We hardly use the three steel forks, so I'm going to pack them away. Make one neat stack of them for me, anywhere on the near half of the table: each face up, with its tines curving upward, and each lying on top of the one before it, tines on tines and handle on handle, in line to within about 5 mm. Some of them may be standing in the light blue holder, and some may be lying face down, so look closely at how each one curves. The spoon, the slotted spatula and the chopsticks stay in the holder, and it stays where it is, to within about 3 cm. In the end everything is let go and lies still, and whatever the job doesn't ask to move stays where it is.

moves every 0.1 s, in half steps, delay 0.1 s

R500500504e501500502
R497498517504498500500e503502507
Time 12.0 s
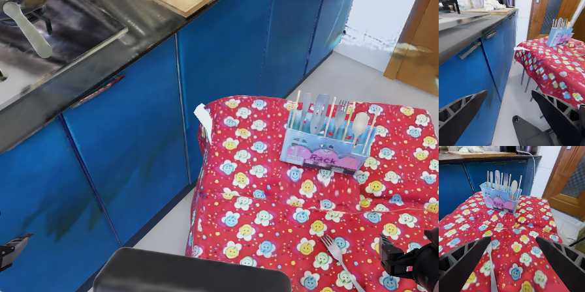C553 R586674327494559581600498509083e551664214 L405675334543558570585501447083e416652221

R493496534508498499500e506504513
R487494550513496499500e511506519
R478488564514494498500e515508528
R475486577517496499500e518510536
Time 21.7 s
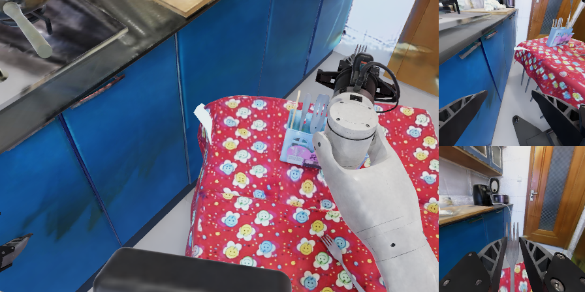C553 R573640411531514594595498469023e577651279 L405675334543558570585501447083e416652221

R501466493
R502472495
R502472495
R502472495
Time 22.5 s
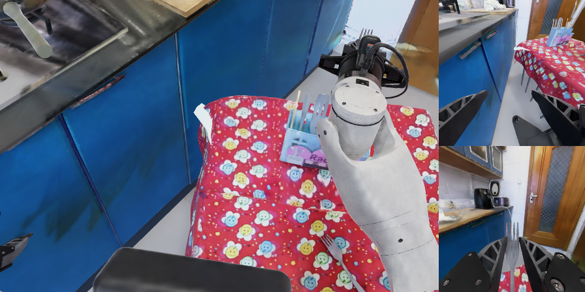C553 R573629409531514594595498469023e578649281 L405675334543558570585501447083e416652221

R504494498
hold
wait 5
R491502500498498501500e501498502
R463510505494490501500e502494505
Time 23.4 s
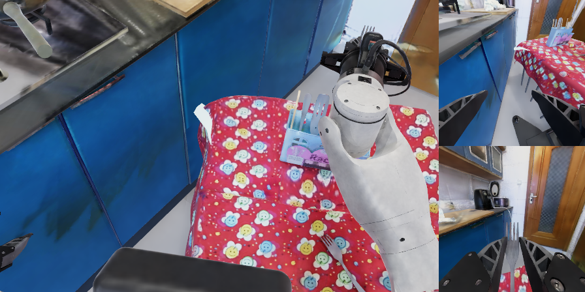C553 R573628409531514594595499469023e578649281 L405675334543558570585501447083e416652221

R423520510488480499500e506486513
R386536509484470498500e508480518
R360552501479464496500e510474522
R346572487472460495500e511468526
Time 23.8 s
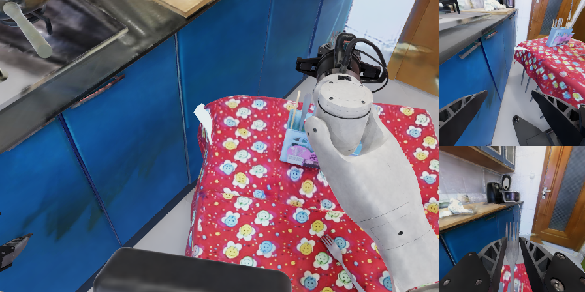C553 R556634410515524596599497485023e579645284 L405675334543558570585501447083e416652221

R342588469465456491500e512462527
R353606449460456489500e514458527
R367622428457456486500e516456526
R394636409453460482500e515454524
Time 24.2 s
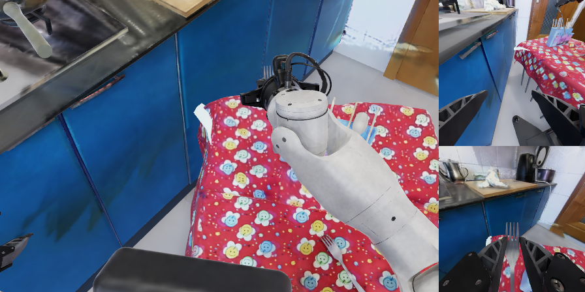C553 R525653402488549587598493517023e582638289 L405675334543558570585501447083e416652221

R426642393450464481500e516452521
R460638384447470480500e517452519
R490632380449476479500e515454515
R514616382452480480500e515456513
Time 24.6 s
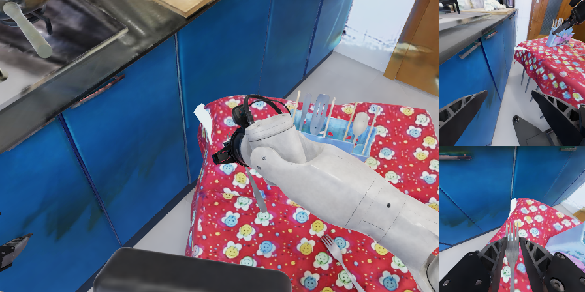C553 R510682379478578558590494543023e585629293 L405675334543558570585501447083e416652221

R533602387454486481500e515460509
R541580401460492483500e512464508
R542562418468494486500e509470505
R537544440477496488500e508478503
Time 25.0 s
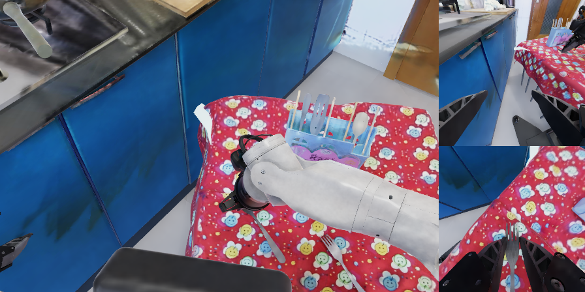C553 R516701357484594529585499552023e587622295 L405675334543558570585501447083e416652221

R525526463486498493500e504488500
R511510484494500496500e503496501
R503502497
hold
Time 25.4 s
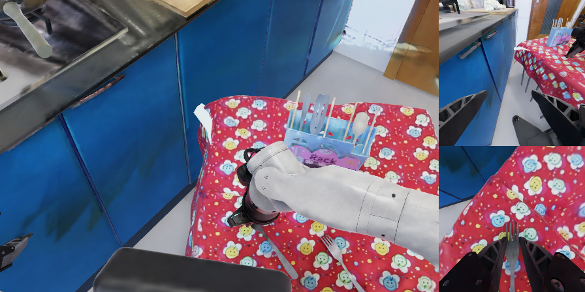C553 R520705351487597520585500553023e588619295 L405675334543558570585501447083e416652221

hold
hold
R494506496
R492508492
R491510491
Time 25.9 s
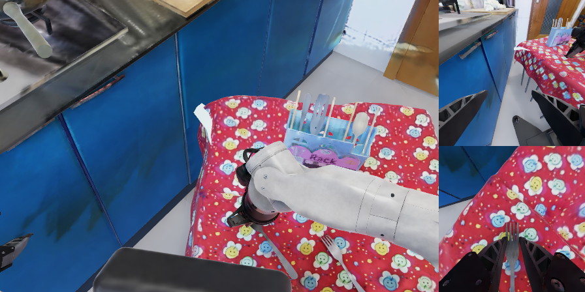C553 R520705351488597520585500553023e588619296 L405675334543558570585501447083e416652221

R491512491e495476513
R490510491e494470516
R496506495502500499500
R495506493
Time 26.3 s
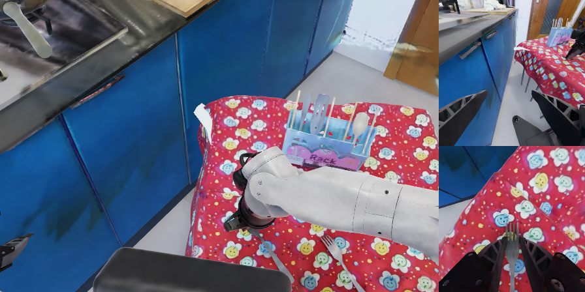C553 R518707349488597520585500553023e586616297 L405675334543558570585501447083e416652221

R494508492
R494508492e493484510
R492508492e492480512
R497504497
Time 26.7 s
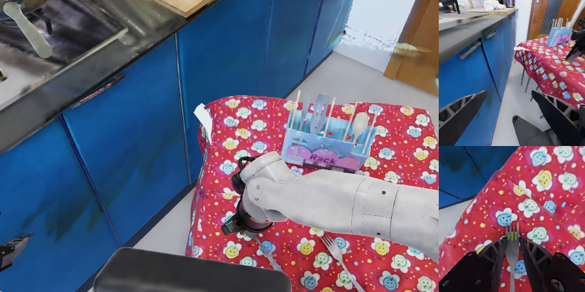C553 R517708348487597520585500552023e586615298 L405675334543558570585501447083e416652221

R497506499
R497510499
R498510501
R500512500e492490508
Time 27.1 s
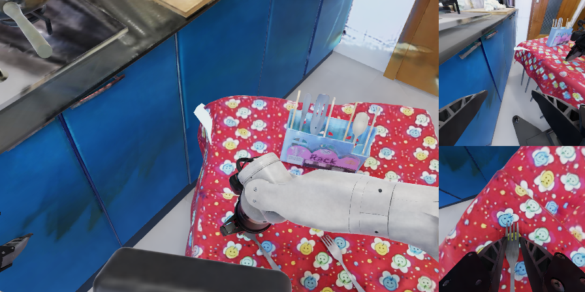C553 R516709348487597521585500553023e585614299 L405675334543558570585501447083e416652221

R498510501e491486510
R502506504
R502502504
hold
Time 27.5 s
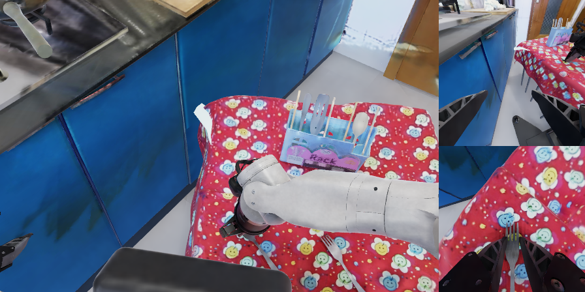C553 R516711348487597520585500553023e584613300 L405675334543558570585501447083e416652221

hold
hold
R500502500502500499514
R500500500502500499510
R499500498500500500505
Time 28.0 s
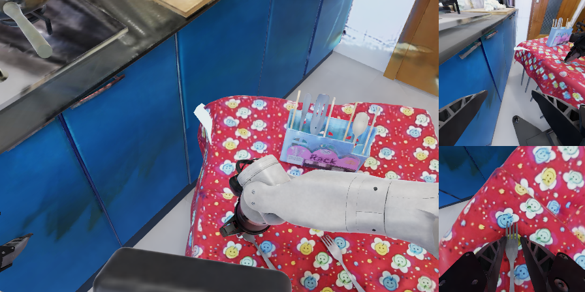C553 R516711348488597521585500552030e584613300 L405675334543558570585501447083e416652221

hold
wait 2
R500488500
R500476500
R502468504
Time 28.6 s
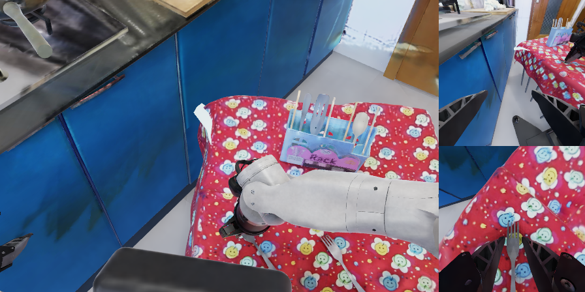C553 R516710348487597520585500553032e584612300 L405675334543558570585501447083e416652221

R502468504
R503480501
R503492503e499482503
Re497486503
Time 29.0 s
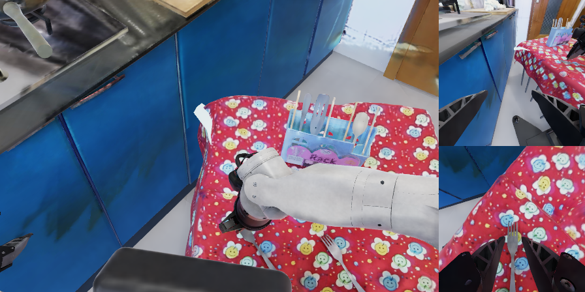C553 R516705348487597521585500553032e585610300 L405675334543558570585501447083e416652221

hold
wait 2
R494498507503500501500e500502500
R481490526511500504500e497514499
R463478554522502510500e497532497
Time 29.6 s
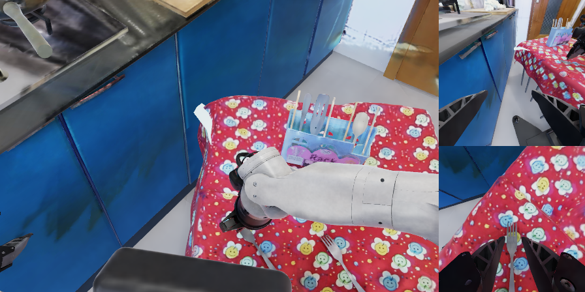C553 R515704349487597523585499553032e585609300 L405675334543558570585501447083e416652221

R452466578531508515500e495548493
R451452596539514518500e491560491
R458438608542520521500e489568485
R481428616545526522500e488574479
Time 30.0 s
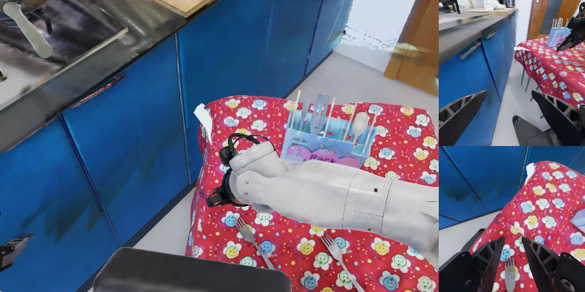C553 R507696367480586547588495546032e583618299 L405675334543558570585501447083e416652221

R513422619545536522500e487578471
R551424611541544519500e486578464
R586432600538548516500e487576460
R617446582534552513500e489570455
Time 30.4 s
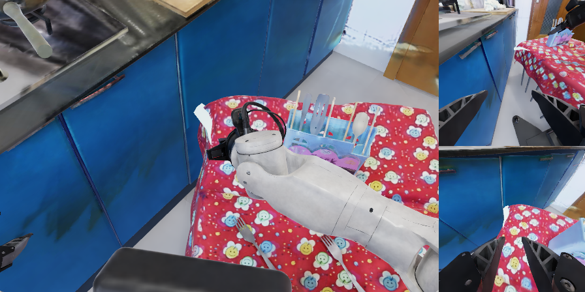C553 R512679391487563576598495520032e581633293 L405675334543558570585501447083e416652221

R637464557529552511500e491562454
R640480534523548507500e491554456
R630492517517542503500e491544460
R603500505512532501500e493532470
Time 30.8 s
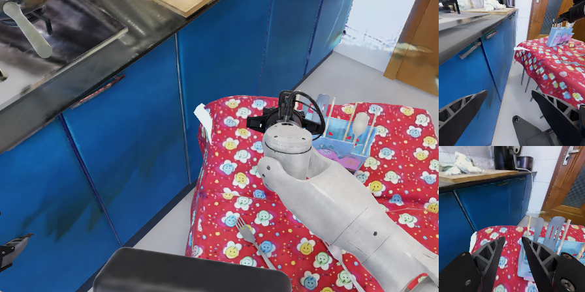C553 R539671402513546588599500485032e579645285 L405675334543558570585501447083e416652221

R563504498505520502500e496518482
R525504498503508501500e497508493
R506500499
hold
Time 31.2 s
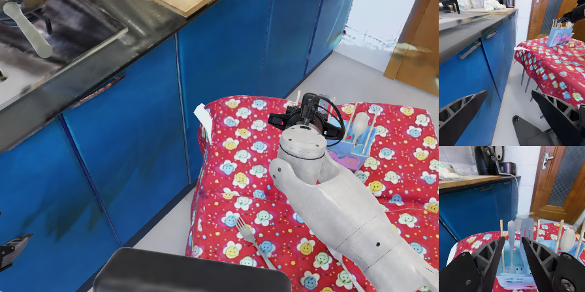C553 R550671402524542588596501473032e578648281 L405675334543558570585501447083e416652221

hold
hold
R501504506500502500490
R503506512502502499490
R502506514504500498494
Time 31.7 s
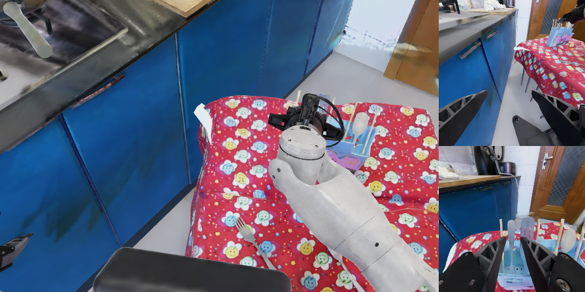C553 R551671403524542588596502473026e578648281 L405675334543558570585501447083e416652221

R502504510
R500506509
R500504509501502497500
R500504511
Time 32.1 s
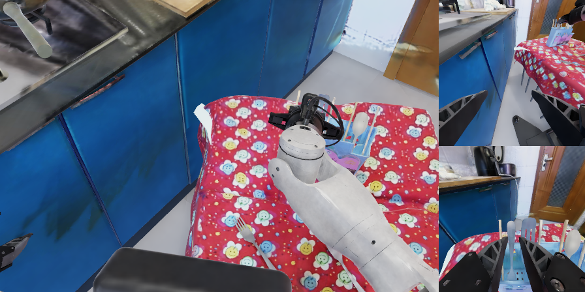C553 R551672405525540588596501472023e577648282 L405675334543558570585501447083e416652221

R500504509502500499500
R501502508
R501504508
R500502511
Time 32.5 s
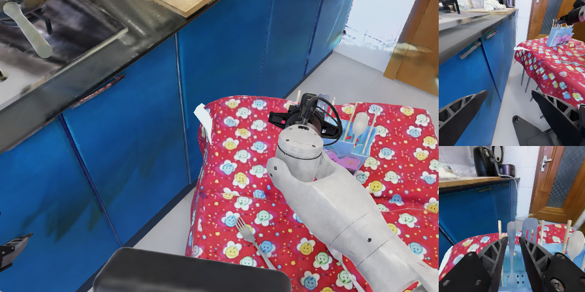C553 R552673406525540588596501472023e576648283 L405675334543558570585501447083e416652221

R500502511
R500502511
R501502506
R501502506
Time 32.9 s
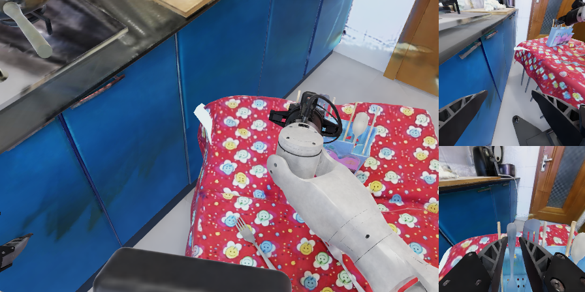C553 R552674408525540588596501472023e575648284 L405675334543558570585501447083e416652221

R501502508
R501502508
R500500504
hold
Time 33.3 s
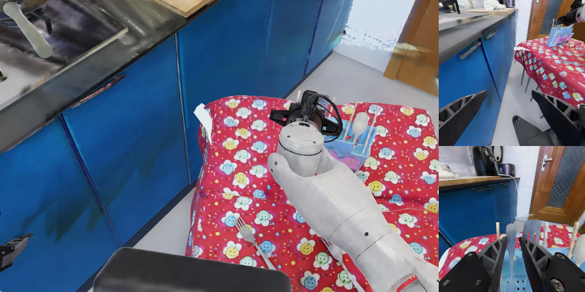C553 R553675409525540588596501472023e575648285 L405675334543558570585501447083e416652221

hold
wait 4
R498500501502500499487
R498500501502500499487
R500502500500500500493
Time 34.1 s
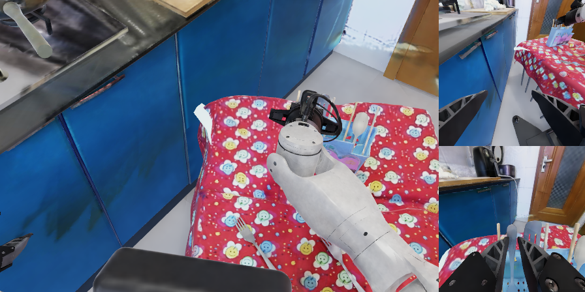C553 R552674410526539589596501472016e575648285 L405675334543558570585501447083e416652221

R500502500500500500495
R500502500500500500495
hold
R501488502500500500506
R502476504
R502468505
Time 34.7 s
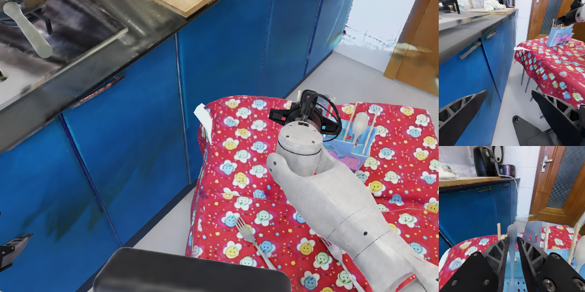C553 R552674410525539588596501472015e575647285 L405675334543558570585501447083e416652221

R503462507
R505462507
R505462507
R505464507
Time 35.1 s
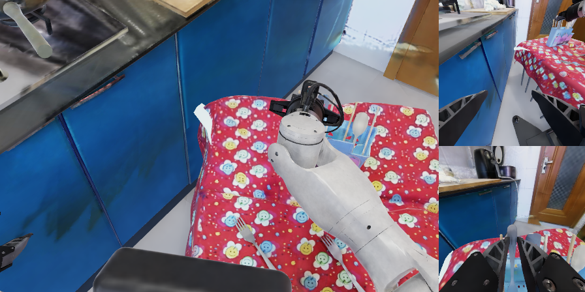C553 R552668411525539588596501472015e575646287 L405675334543558570585501447083e416652221

R504468505
R504468505
R505466507
R507462506
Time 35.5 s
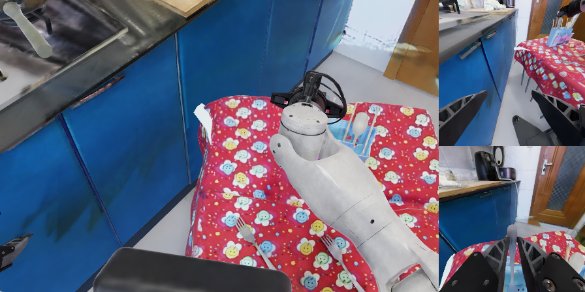C553 R552663412525539588596501472015e576644288 L405675334543558570585501447083e416652221

R505462507
R505462507
R505462507
R502462505
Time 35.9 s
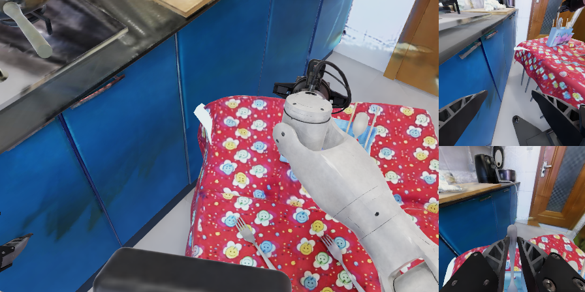C553 R553657413525539588596500472015e576643289 L405675334543558570585501447083e416652221

R502468504
R500468504
R501466506
R501462506
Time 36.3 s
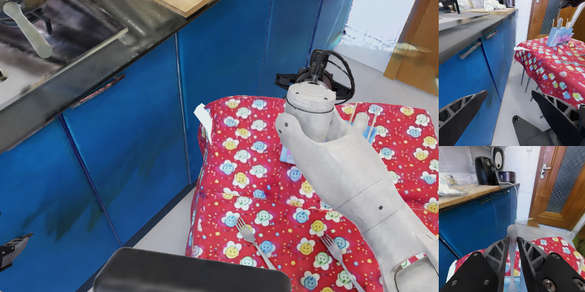C553 R554652413526539588596500472015e576641291 L405675334543558570585501447083e416652221

R502462505
R501462506
R501462506
R501462506
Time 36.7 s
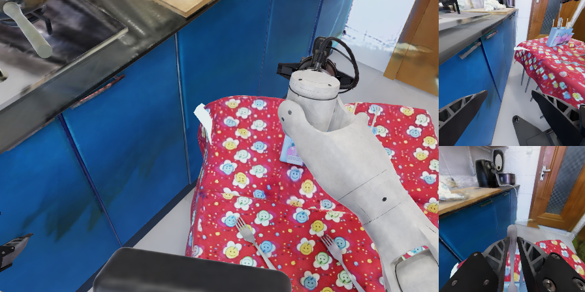C553 R554646415525539588596500472015e576639293 L405675334543558570585501447083e416652221

R502468505
R500468500
R500468496
R498462495
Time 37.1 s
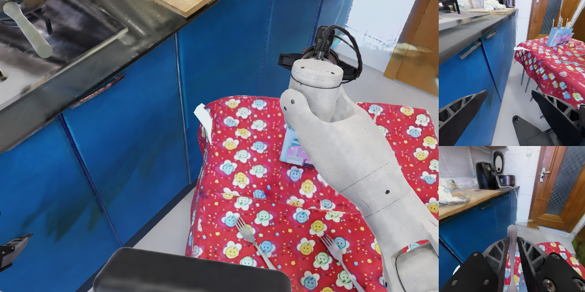C553 R554640415526539588596500472015e575637294 L405675334543558570585501447083e416652221

R498462495
R498468495
R498468495
R498466495
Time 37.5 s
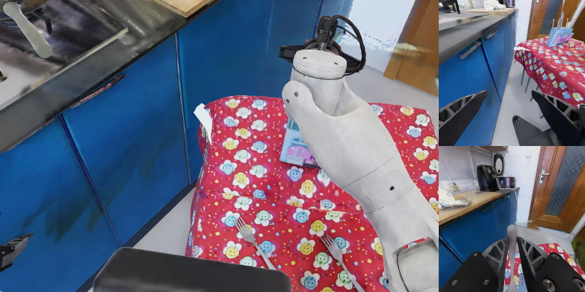C553 R554635414526539588596500472015e576636295 L405675334543558570585501447083e416652221

R498462495
R498464495
R498468495
R498480496
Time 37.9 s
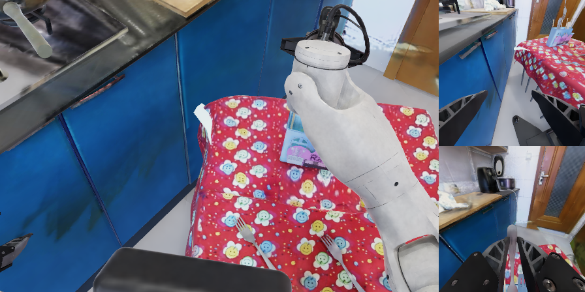C553 R553629413526539588596500472015e575635296 L405675334543558570585501447083e416652221

R500490500
R500494500
R500494500
R500496500
R500496500
R500496500
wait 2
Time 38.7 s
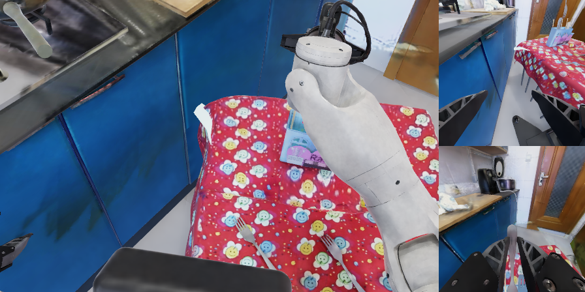C553 R553628412525539589596501472015e575634296 L405675334543558570585501447083e416652221

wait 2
R494500501500498500500e501498502
R477502502499490503500e506494499
R451506504498478505500e514490498
R435508501499470507500e524484496
R416512493496462511500e530480493
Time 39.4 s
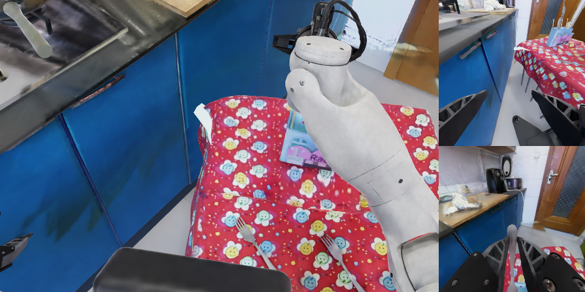C553 R546628413514540591598504483015e577633296 L405675334543558570585501447083e416652221

R402516482495454513500e534476492
R394520468492450517500e538474487
R393524451489450520500e540470487
R395522435488448523500e541468484
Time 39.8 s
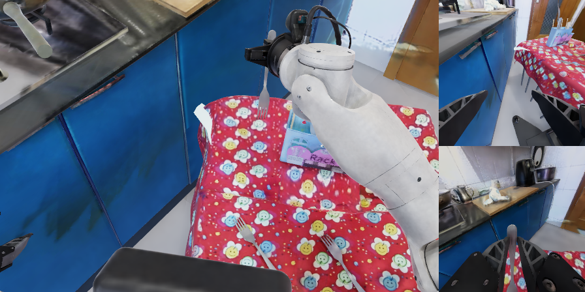C553 R524631408478544587597517517015e584628294 L405675334543558570585501447083e416652221

R402520421486448524500e542468481
R415516411484452527500e539466480
R427508403482456528500e538468477
R442502403483460530500e535470476
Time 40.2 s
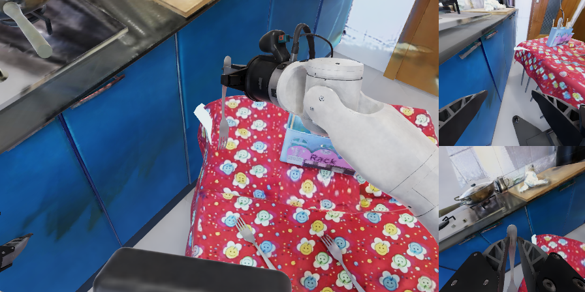C553 R503634391439543567579538547015e592622290 L405675334543558570585501447083e416652221

R452492407483464530500e533472476
R469488415482470528500e529474476
R479482428485476526500e525478478
R488484444488482523500e520482480
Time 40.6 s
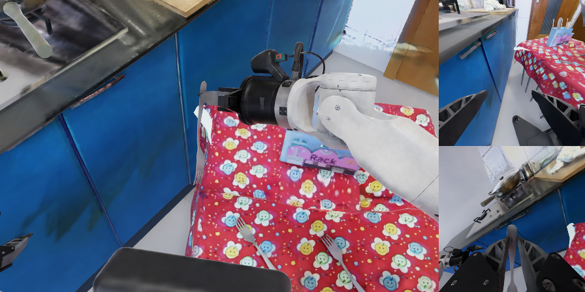C553 R493631372416534543555560558015e598616286 L405675334543558570585501447083e416652221

R495488459492488517500e515488485
R500492476495494509500e509492490
R502498490e505496496
hold
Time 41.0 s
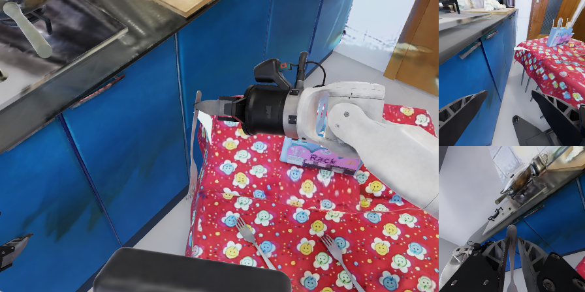C553 R491628365410527535543568559015e600614284 L405675334543558570585501447083e416652221

hold
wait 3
L508500503501502497500e499502503
L530500513501506488500e499508512
L560498528504512474500e496516526
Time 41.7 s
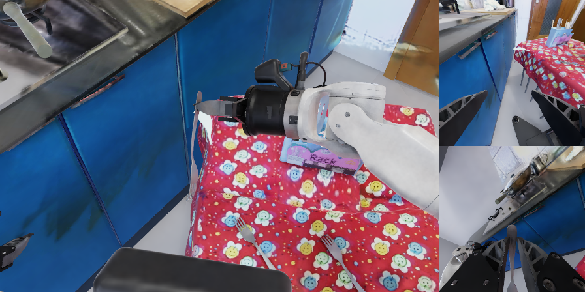C553 R491629364410527535543568559015e600614283 L406675335545557569584500446083e415653222

L590494539503518463500e493522538
L611490543505526456500e491526550
L630478545504532450500e492528561
L640468541502534445500e491528569
